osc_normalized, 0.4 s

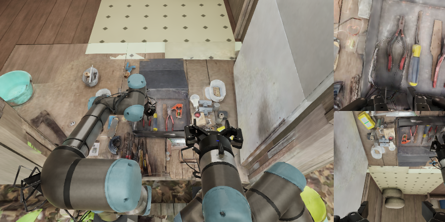R 146 -164 566, 86 -10 -50, 9 100 -5, 87. L 411 93 140, 0 0 -100, 13 -99 0, 38. Camera -145 -39 1086, 54 1 -84, 0 -100 -1

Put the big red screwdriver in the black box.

[0.000, 0.000, 0.000, 0.000, 0.000, 0.000, -0.99, -0.499, 0.399, -0.062, 0.001, -0.002, 0.260, 0.14]
